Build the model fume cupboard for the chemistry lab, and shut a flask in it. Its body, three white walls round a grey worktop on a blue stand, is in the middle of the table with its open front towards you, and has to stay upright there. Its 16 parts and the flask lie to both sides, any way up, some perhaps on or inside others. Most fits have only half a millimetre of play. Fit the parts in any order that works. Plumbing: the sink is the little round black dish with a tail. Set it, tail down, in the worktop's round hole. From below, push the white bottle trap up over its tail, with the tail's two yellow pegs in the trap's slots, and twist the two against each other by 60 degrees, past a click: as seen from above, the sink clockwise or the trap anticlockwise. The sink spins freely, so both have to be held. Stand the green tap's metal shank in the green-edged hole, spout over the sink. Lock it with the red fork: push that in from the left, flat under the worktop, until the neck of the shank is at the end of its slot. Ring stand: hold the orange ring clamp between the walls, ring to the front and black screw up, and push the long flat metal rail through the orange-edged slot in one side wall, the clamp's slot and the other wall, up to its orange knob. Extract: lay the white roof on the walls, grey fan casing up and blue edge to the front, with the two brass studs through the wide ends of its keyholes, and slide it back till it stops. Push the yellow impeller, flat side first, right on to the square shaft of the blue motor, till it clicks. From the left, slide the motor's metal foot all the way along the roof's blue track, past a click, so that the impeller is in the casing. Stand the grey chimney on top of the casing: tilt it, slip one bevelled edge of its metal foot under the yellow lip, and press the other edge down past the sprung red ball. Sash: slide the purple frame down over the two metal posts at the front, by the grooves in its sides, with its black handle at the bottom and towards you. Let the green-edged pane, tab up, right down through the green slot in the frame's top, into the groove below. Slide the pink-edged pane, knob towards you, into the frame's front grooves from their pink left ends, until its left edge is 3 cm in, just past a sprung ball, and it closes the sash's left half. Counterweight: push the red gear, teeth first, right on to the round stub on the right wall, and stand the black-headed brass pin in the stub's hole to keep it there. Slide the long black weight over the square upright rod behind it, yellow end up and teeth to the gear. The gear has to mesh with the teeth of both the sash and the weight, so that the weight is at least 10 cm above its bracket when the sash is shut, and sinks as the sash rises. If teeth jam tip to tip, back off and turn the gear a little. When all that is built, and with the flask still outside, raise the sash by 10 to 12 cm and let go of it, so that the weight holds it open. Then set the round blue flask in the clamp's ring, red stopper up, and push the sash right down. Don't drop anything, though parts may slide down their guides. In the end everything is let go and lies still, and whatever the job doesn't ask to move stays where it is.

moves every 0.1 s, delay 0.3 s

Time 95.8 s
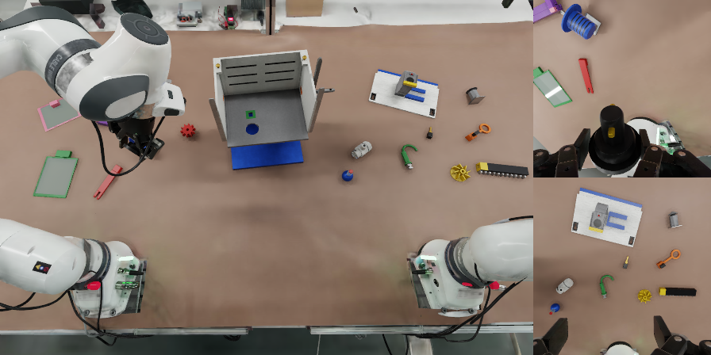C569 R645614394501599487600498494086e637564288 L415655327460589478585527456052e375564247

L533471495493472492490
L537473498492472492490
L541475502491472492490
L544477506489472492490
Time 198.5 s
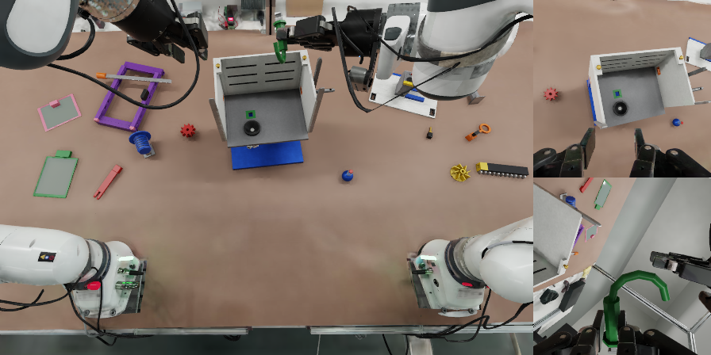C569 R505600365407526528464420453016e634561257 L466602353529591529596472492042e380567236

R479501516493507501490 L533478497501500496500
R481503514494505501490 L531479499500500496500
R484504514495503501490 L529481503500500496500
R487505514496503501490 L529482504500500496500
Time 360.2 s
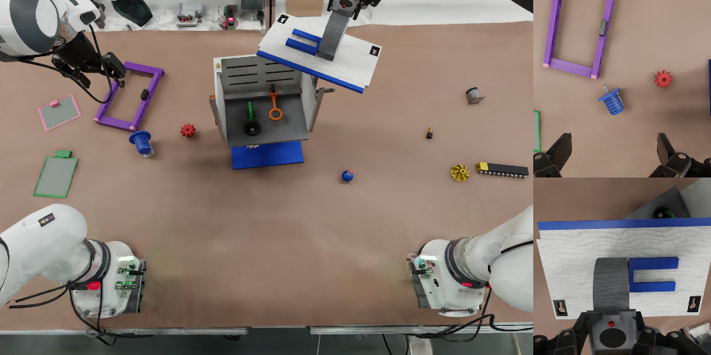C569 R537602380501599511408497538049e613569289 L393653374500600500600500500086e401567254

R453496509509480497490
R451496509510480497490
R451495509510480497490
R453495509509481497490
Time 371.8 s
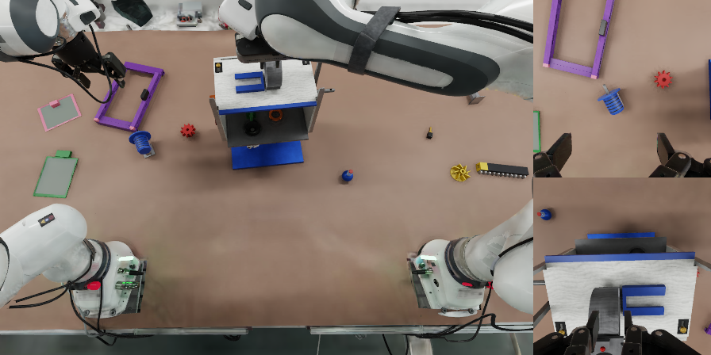C569 R500624363501599515401502490015e601574290 L393653374500600500600500501086e401567254

R505536466492501502488
R506540468492501501500
R506542470493501502500
R506532476494501502500
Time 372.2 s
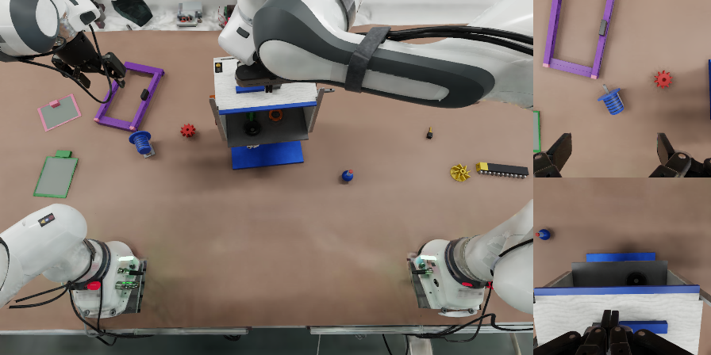C569 R500632355502600508401503489001e602573288 L393653374500600500600500501086e401567254

R506527479495501502498
R506522480495501502498
R505514490495501502498
R504508500496501502498
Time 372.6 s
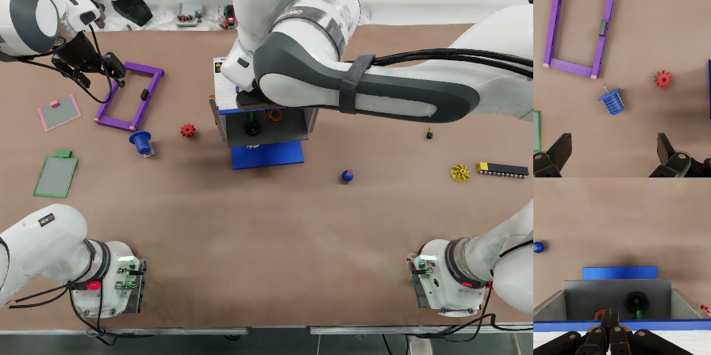C569 R500644350502600504401503489001e603572287 L393653374500600500600500501086e401567254

R504503502497501503498
R502501505497501503498
R500501506497501503498
R499501506497500502498
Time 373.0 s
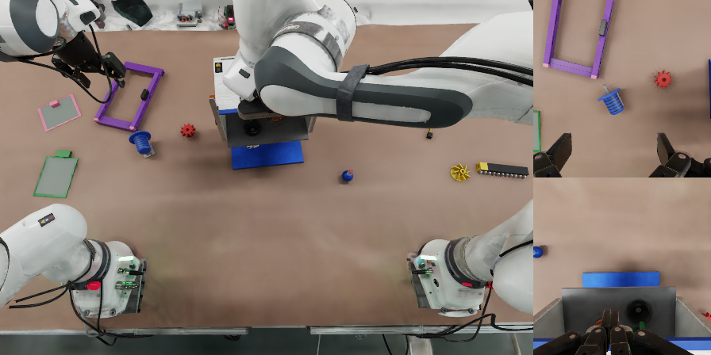C569 R500648349503600502401503490001e603572287 L393653374500600500600500501086e401567254

R498501508497500502498
R498502507497499502498
R497502509497499502498
R497503511497499502498
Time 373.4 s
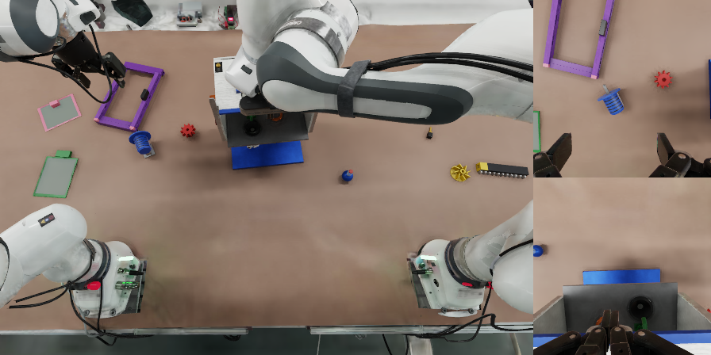C569 R501648350503600502400503491001e603572287 L393653374500600500600500501086e401567254

R497503511497499502498
R497503513497499502498
R497503514497499502498
R496503512497499502498
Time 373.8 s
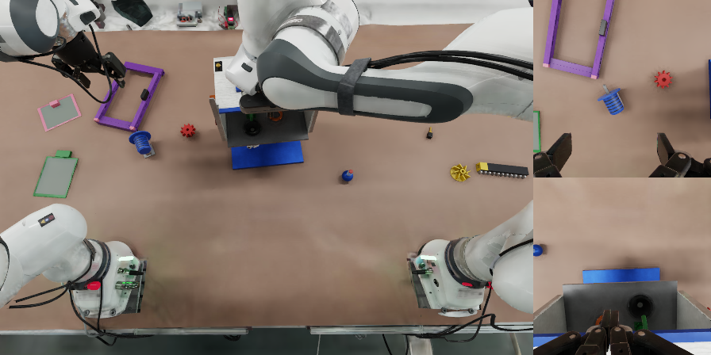C569 R501647351502600502400502491001e603572288 L393653374500600500600500501086e401567254

R496503509497498501498
R497503507497498501498
R497503505497498501498
R497503505497499501498
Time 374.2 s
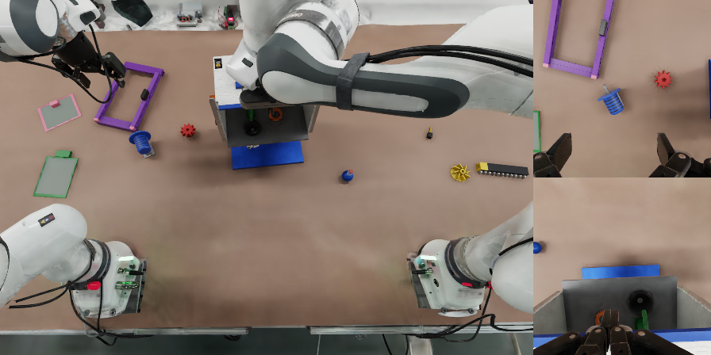C569 R501647353501600502400502491001e603573289 L393653374500600500600500501086e401567254

R497503505497499501498
R497503504497499501498
R498502505
R498501505
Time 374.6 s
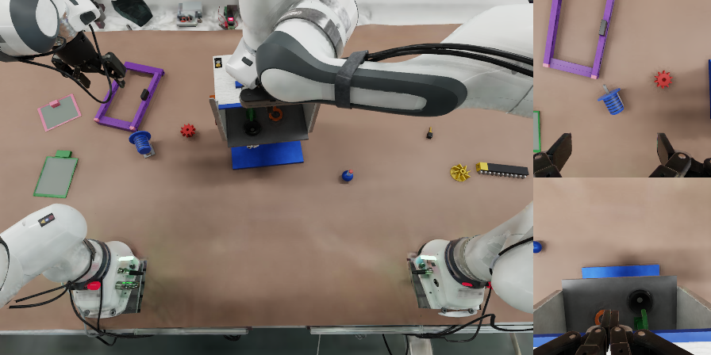C569 R501648354502600501400502491001e602573289 L393653374500600500600500501086e401567254

R499501505
R499501505
R499501505
R499501505
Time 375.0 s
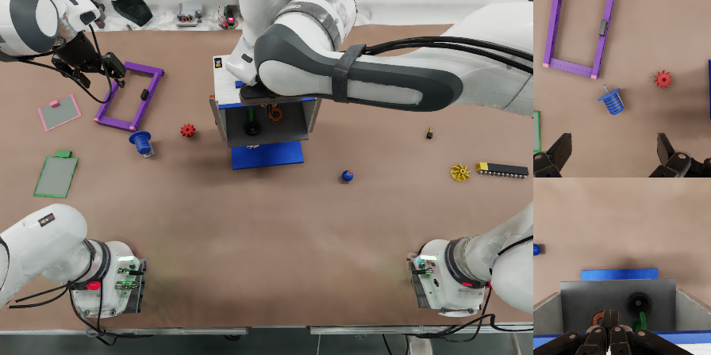C569 R500648353501600498401501490001e602574290 L393653374500600500600500501086e401567254

R499501505
R499501505
R499501505
R499501505
R500501499 L499512499500497500500
R500501493 L498525497500494500500
R501499489 L496539495500491500494
R501497484 L495550495500489500494
R502495481 L495553495501489500494
R503490476 L496554495501489499500
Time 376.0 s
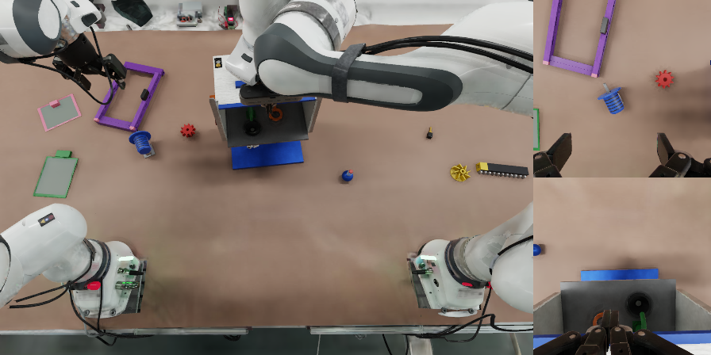C569 R500648353501600498401501490001e602574290 L392655374500600499600500503086e402567255

R505486471 L498554496501488498500
R507481468 L499555497501488497500
R508483470 L502542500501491497500
R511484471 L503543500500492496492
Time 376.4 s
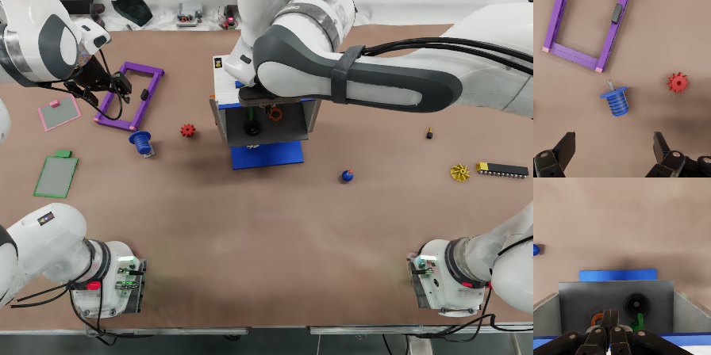C569 R499648352501600498401501489001e602574290 L390668371498600499599503514080e403568256

R513486471 L504546500500491496492
R514487471 L504552500501490496493
R514490473 L505543500500492496500
R517492477501506499498 L505545498500492496500
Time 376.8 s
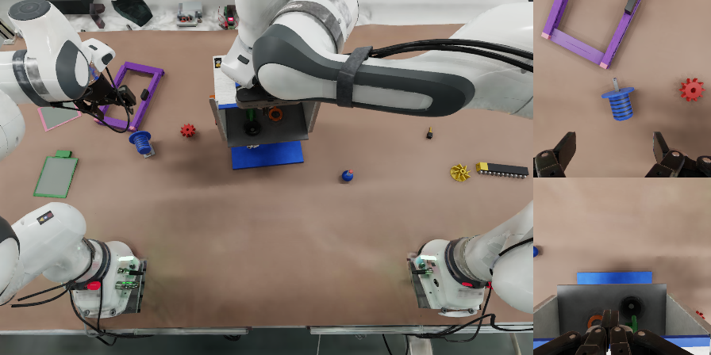C569 R498643349499600499401499488001e603573288 L387681369497600500597503526072e403567259

R520495481501510499498 L505546499500491496500
R521496484501512499498 L505546499500491497500
R526496488501517499498 L505545498500492497494
R531496493501522499498 L506542498500494497494
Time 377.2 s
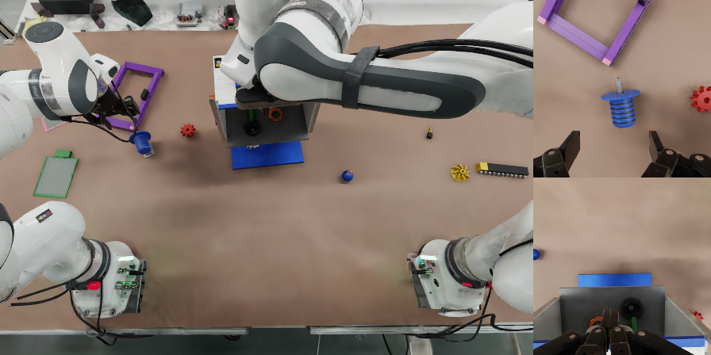C569 R499641347500600499400500491001e604572287 L386692368497600500594502535072e400566265

R535496496501526499498 L507531500500496497495
R537496497501528499498 L509521501500499497500
R537496496501529500514 L510513502500501497500
R537496495501529500509 L510508503
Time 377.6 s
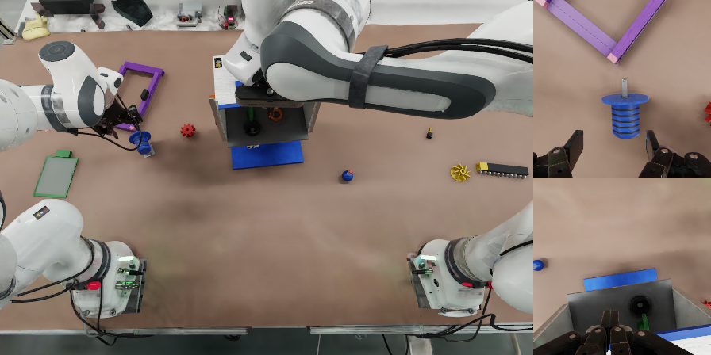C569 R502641348500600500400500505001e606571286 L385702367497600500590503543066e397565271

R536496494501529500519 L510507503
R536496494501529501508 L510506503
R535497494501530501520 L510506502
R535497494501530501514 L508505501
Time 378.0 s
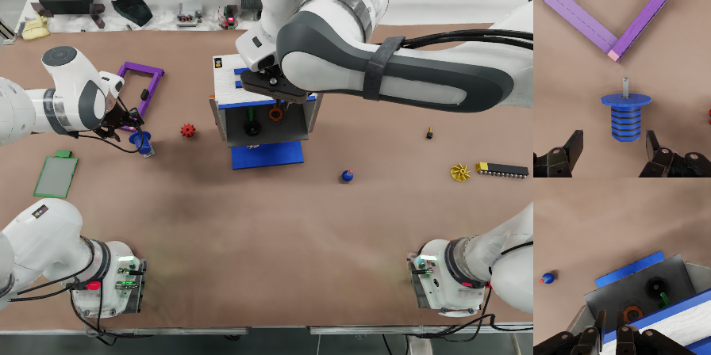C569 R511640352502600500406502535011e610569285 L385704367498600499590502544067e394565275

R535497494500530501527 L506503500
R534497494500529501518 L503501500
R533498495501529501529
R533498494501529501517 L499498500
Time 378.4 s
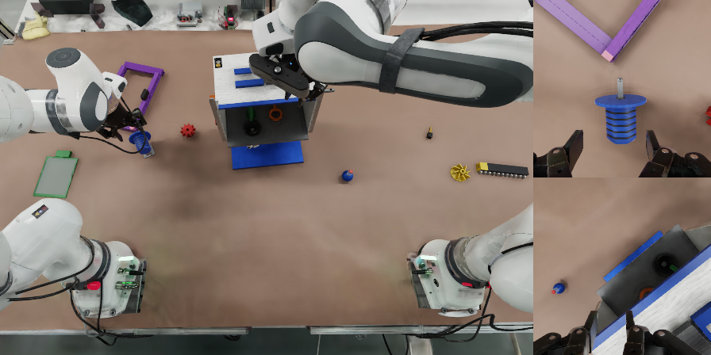C569 R518639356502600500420501560032e613567283 L387706367500600500590500543067e392564276

R533498494501530501522 L499497501
R533498494501530501512 L499497500
R533498494501530501520 L498498500
R533498494501529501511 L498498500
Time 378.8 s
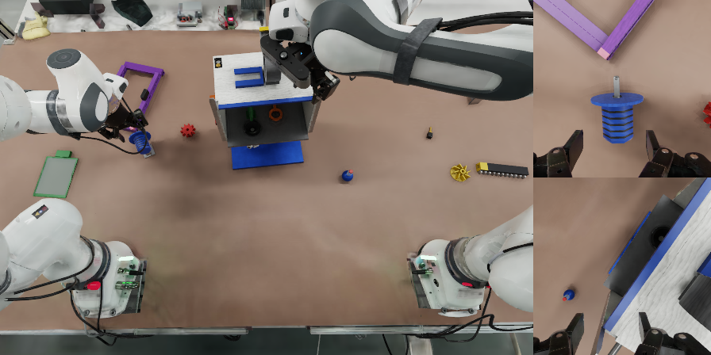C569 R525639359502600500440501580061e616566282 L387707367501600499590500543067e391564277

R533498494501529501515 L498498500
R532498494501529501506 L498498500
R532498494501529501505 L498498500
R532499493501530501500 L498498500
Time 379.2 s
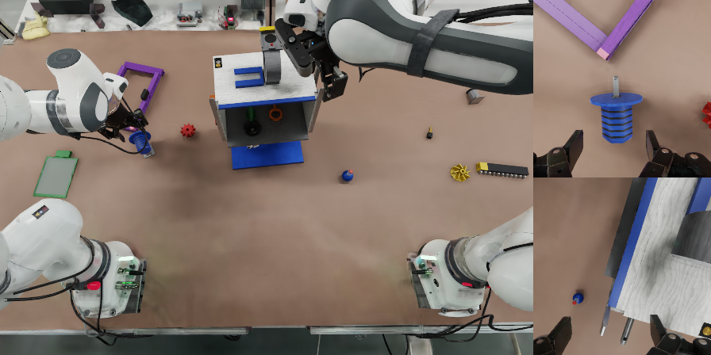C569 R532638363502600500464501593081e619565281 L388706367501600499590499543067e391564277

R534500493501530501500 L498498500
R535501492501530501500 L498499499
R537503492501529502500 L498499499
R538505491501529502500 L498499499
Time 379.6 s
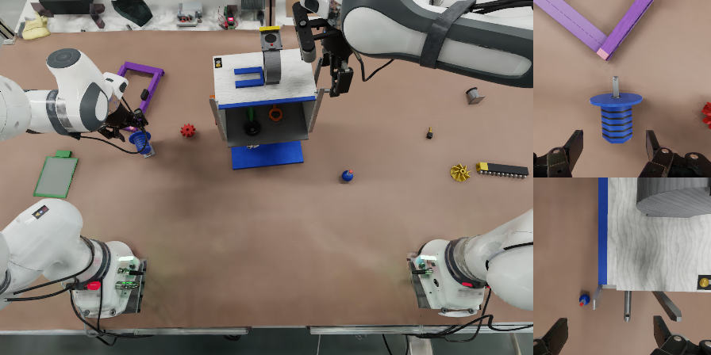C569 R540637366503600500492500600086e622564280 L388706368501600500590499543067e391564277

R540507490501529502500 L498499499
R542509489501530501500 L498499499
R543510488501530501500 L498500498
R543511488501529502500 L499500498
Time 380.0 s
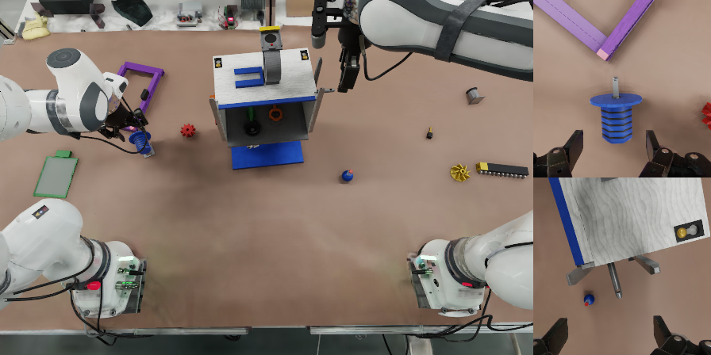C569 R549638370503600500519500598086e625563278 L387706368501600500590500543067e391564277

R543511489501529502500
R543511488501529502500
R542511488501530502500
R541512487501530502500
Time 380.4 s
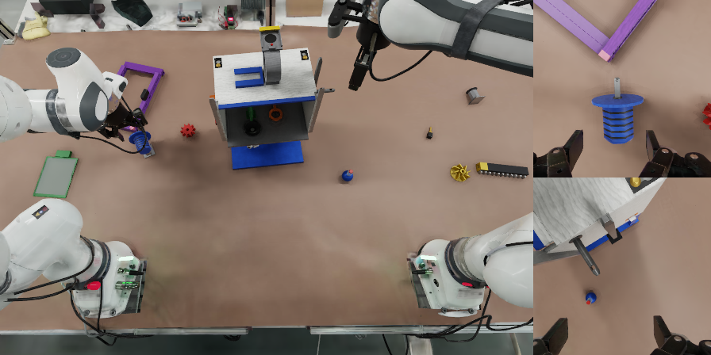C569 R558641372503600500543499590086e628562276 L387706368500600500590500543067e391564276

R541512487501529502500
R540512487501529502500
R540512487501529501500
R539512488501529501500
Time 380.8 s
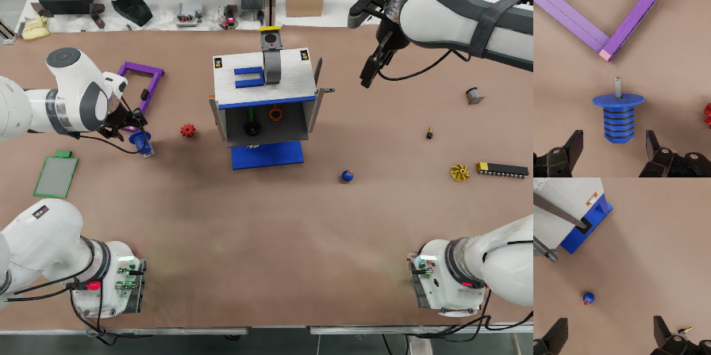C569 R570643374502600499566499575086e632562273 L387706367500600500590500543067e391564276

R539512488501529501500
R539512488502529501500
R539512488502529501500
R536511487502527501500
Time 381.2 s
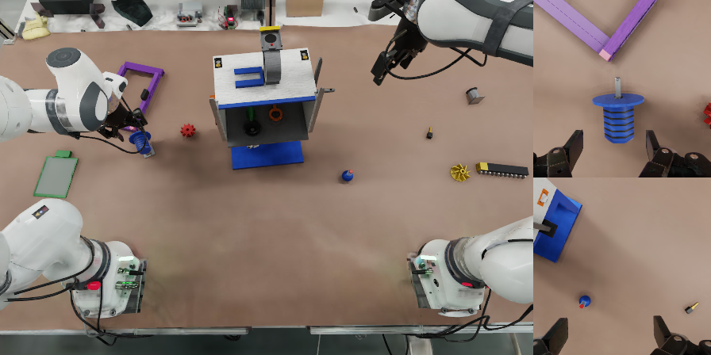C569 R581646376502600499584499554086e634561271 L387706367500600500590500543067e391564276

R528508485502521501500
R524507485502518501500
R519506484502516501500
R517506484501515501500
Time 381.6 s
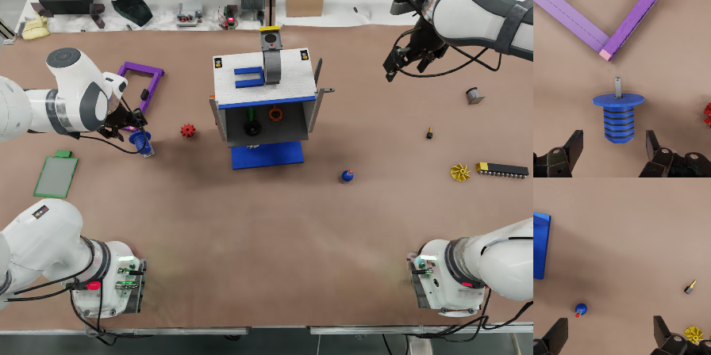C569 R592649378501600498596499529086e636561270 L387706367500600499590500543067e391564276

R515506484501513501500
R513506484501511501500
R511505484502510501500
R510505483502509501500
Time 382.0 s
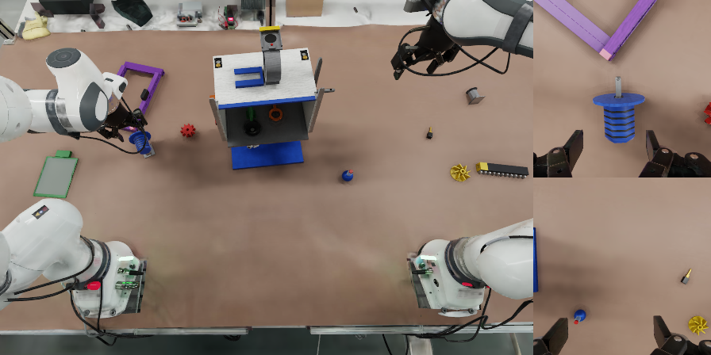C569 R597651379501600499599499515086e636561269 L387706367500600499590500543067e391564276

R510505483501509501500
R510504482501509501500
R507503482501507501500
R504503482501505501500
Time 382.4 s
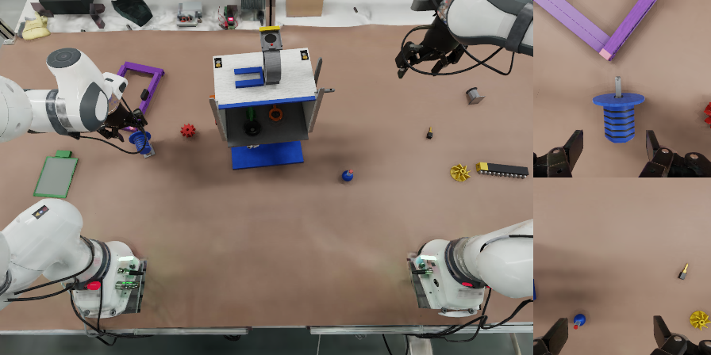C569 R601652380501600499600499507086e637561269 L387706367500600499590500543067e391564276

R501502481502504501500
R500502481502503501500
R500502481501503501500
R501502481
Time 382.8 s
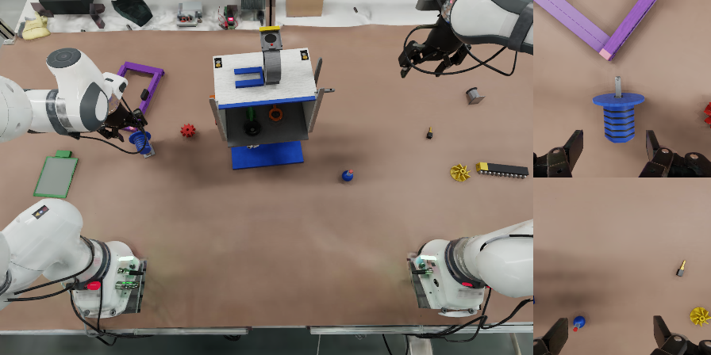C569 R603652380501600498600499503086e637561269 L387706367500600499590500543067e391564276

R500502481
R500502484
R499503487
R499503492
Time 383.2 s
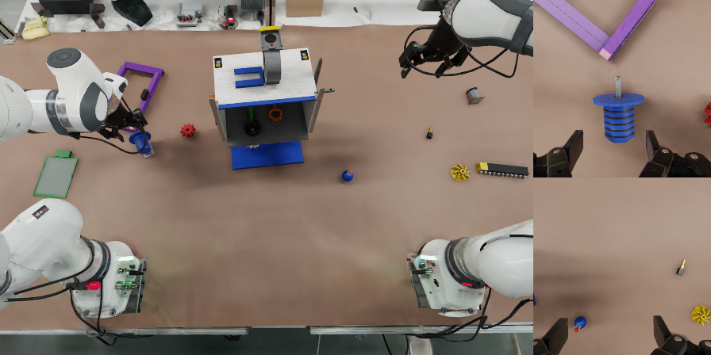C569 R603652379500600499600500501086e638561267 L387706367500600499590500543067e391564276

R499503498
R499502502
R499501504
R499501504
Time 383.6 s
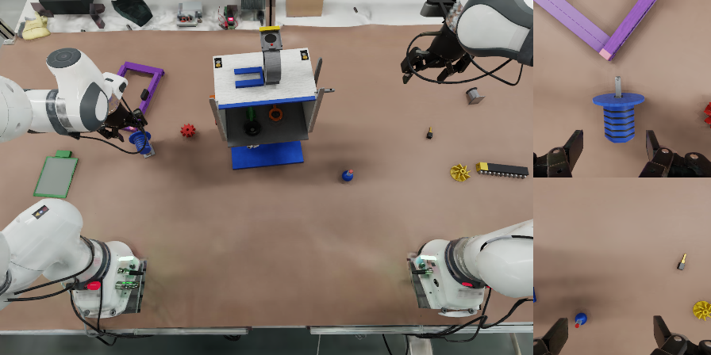C569 R603652375500600500600500500086e639561263 L387706367500600499590500543067e391564276

R499501504
R499501504
R499501504
R499501504
R499500504
R499500504
R499500503
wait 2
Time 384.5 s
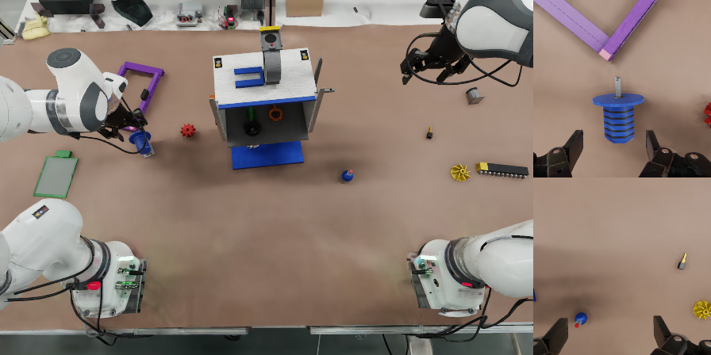C569 R603653375500600500600500500086e639561263 L387706367500600500590500543067e391564276

hold
R501499498
R501499498
R501499498
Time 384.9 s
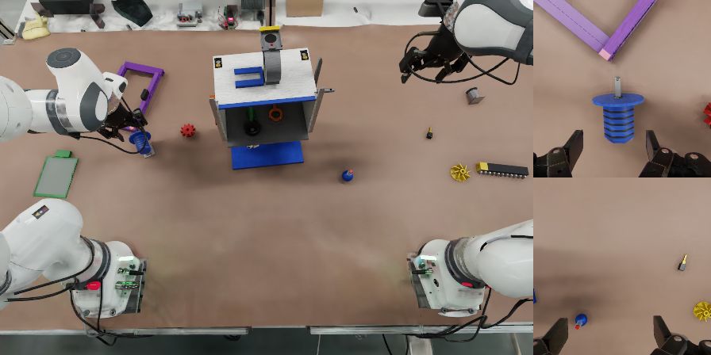C569 R602653376500600500600500500086e639561264 L387706367500600500590500543067e391564276

R501499498
R501499498
R501499498
R501499498 L500512500
R501499498 L501524500
R501499498 L500523499
L502528501
L503527503499500495500
L505526505499500494500
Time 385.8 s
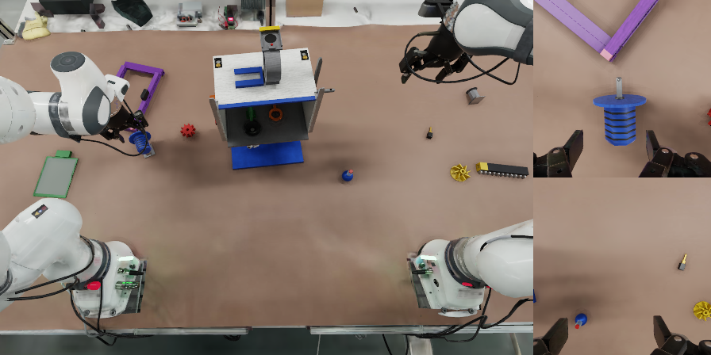C569 R603653376500600499600500500086e639561264 L387708367497600501590502543067e391564278

L511523507500499491500
L515516508500499489500
L514513508499500490500
L510510509499501493500
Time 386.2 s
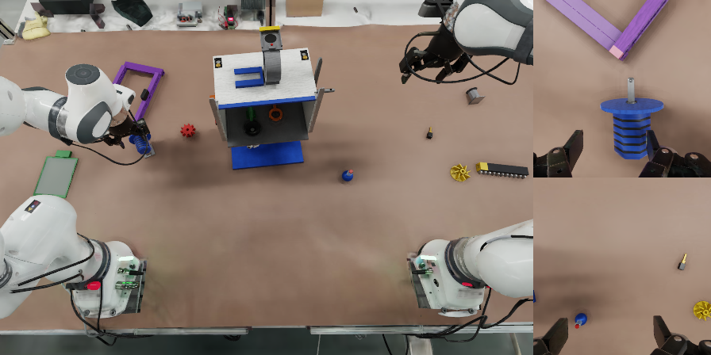C569 R603653376500600499600500500086e639561264 L384717365491600501590508543067e379565286

L507509509500501496500
L506509509
L505510509
L505510509
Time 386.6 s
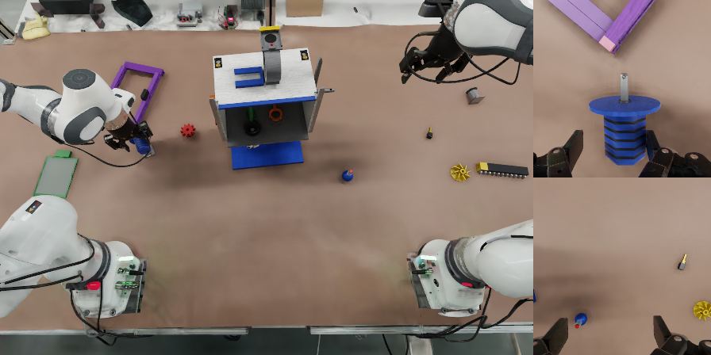C569 R603653376500600499600500500086e639561264 L386721365499600499590501544067e365566292

L504508509
L504506508
L503505508
L503504508
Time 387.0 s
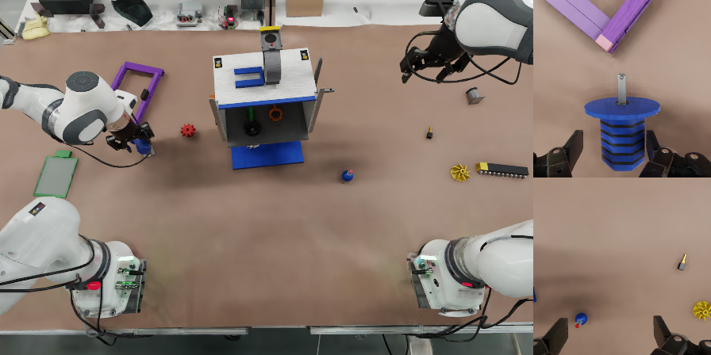C569 R603652376500600499600500500086e639561264 L386722365499600500590501544067e362568294

L503503508
L503503508
L503503507
L502503504
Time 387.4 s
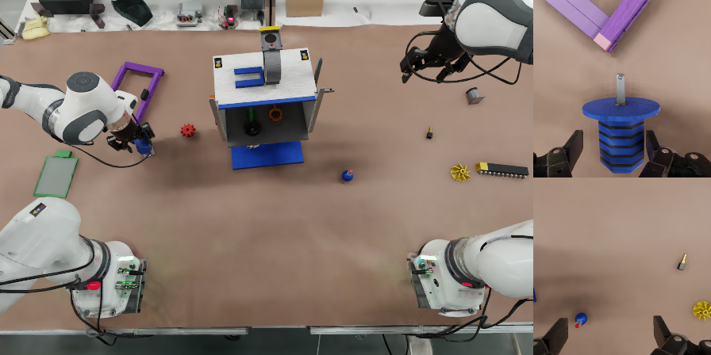C569 R603652376500600499600500500086e639561264 L387723365499600500590501544067e361568295

L501502502
hold
hold
L497499499
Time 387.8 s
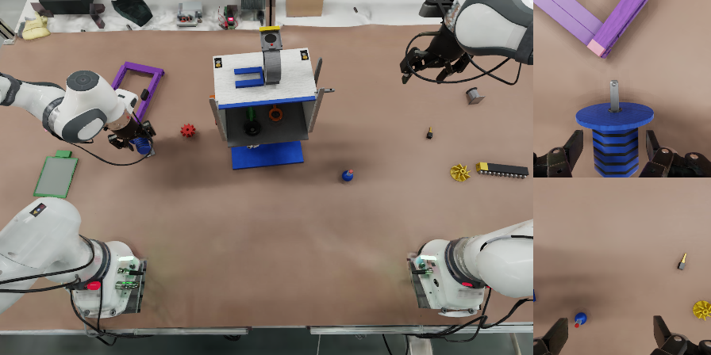C569 R603653376500600499600500500086e639561264 L387723367501600500590499543067e358569297

L497498499
L498498499
L498498499
L498498499
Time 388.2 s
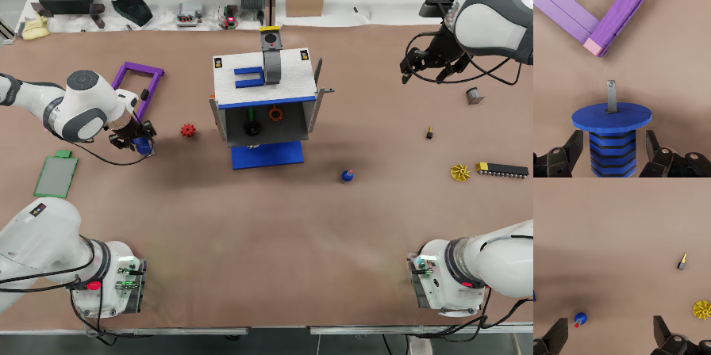C569 R603653376500600499600500500086e639561264 L388724367502600500590498543067e357570298

L498498499
L498498499
L498498500
L497498500
L497498500500500502460
L497498500500500502460
L498499500501500501460
L499499500501499501460
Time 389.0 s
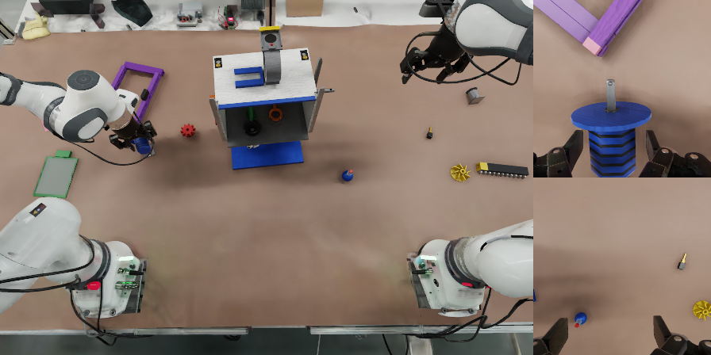C569 R603653375500600499600500500086e639561264 L388724367502600499590499543066e357570298

L500500500500499500460
L500500499500500500460
L501500499500500500460
hold
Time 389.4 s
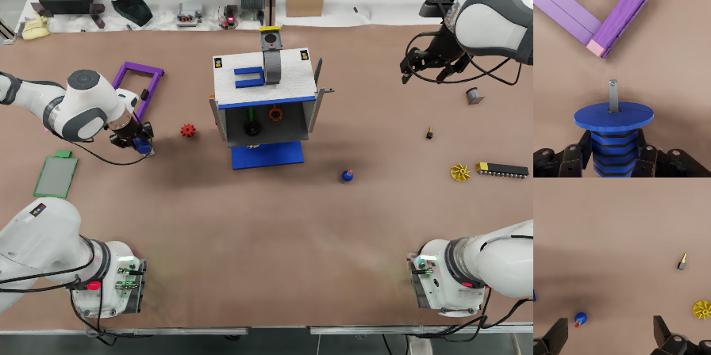C569 R603653376500600499600500500086e639561264 L387724367500600499590500543045e358570297

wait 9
L501488500
L502476499500501499490
L511467493502510500490
L513464486504518503490
L517465478506525505490e619489423
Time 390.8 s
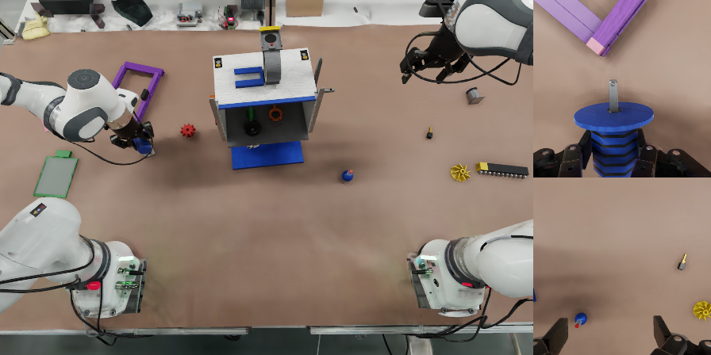C569 R603653376500600499600500500086e639561264 L389722367502600499589499545045e361569296

L526461476509530505490e606495413
L537453477511534504490e584501404
L543448477510536503490e558505400
L544449476508535502490
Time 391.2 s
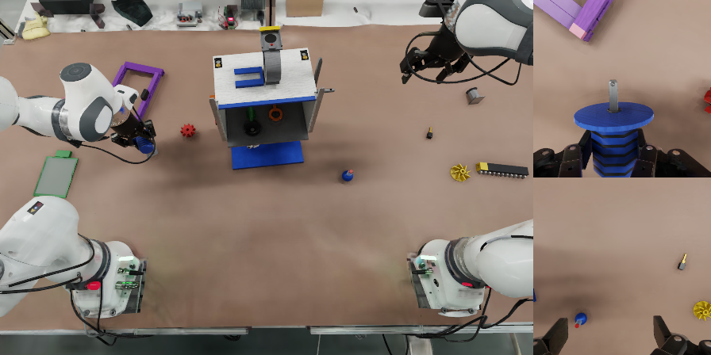C569 R603653376500600499600500500086e639561264 L395715362507600497594495534045e380565281

L541456474506532501490
L536463473503530500490
L534468471501529499490
L534470470501529498490
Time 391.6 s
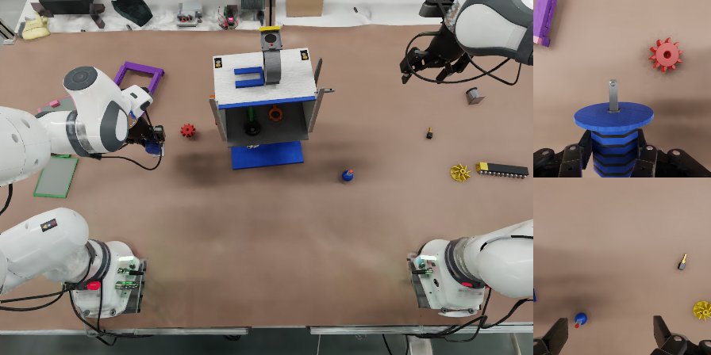C569 R603653376500600499600500500086e639561264 L410700356505600507600495500045e396566257

L535470470501529498490
L536470470501530498490
L536469470501530499490
L536469470501530499490
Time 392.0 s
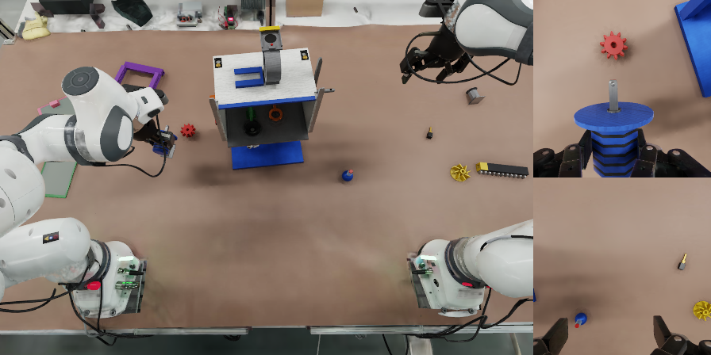C569 R603653376500600499600500500086e639561264 L422690349509599510596494472045e394569239

L537468471501529499490
L539467473500529499490
L541467474500529498490
L542472476500529498490
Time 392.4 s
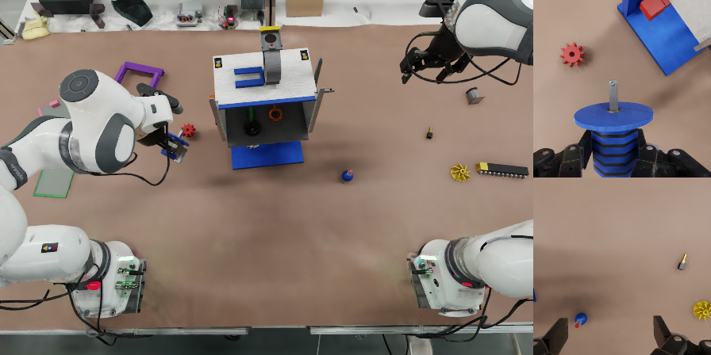C569 R603653376500600499600500500086e639561264 L432681342512599511586495449045e389572229

L542477478499528499490
L532485483498522499490
L533490485498521500490
L536493486498522499490
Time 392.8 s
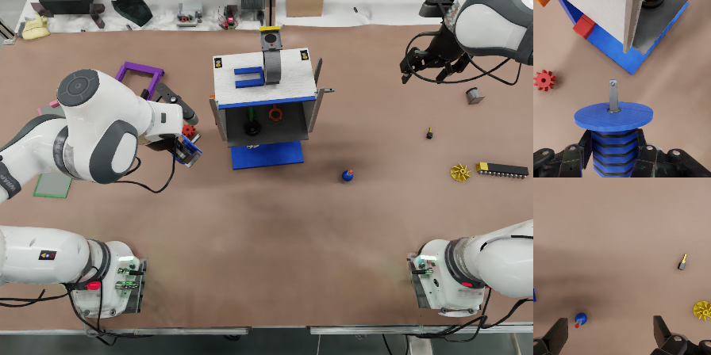C569 R603653376500600499600500500086e639561264 L446671334517598512566497425045e382575222

L533497488497520500490
L539501488497521500490
L545505488497522500490
L544507491496520499490
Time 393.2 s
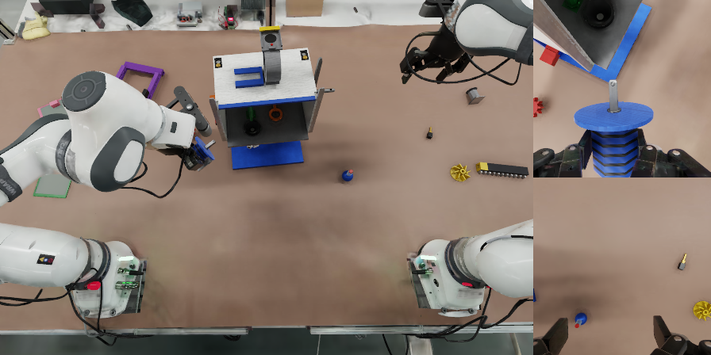C569 R603653376500600499600500500086e639561264 L455666329520597512551500414045e379575221

L549509492496521499490
L551510493496522499490
L548510494495521499490
L546511496495518499490
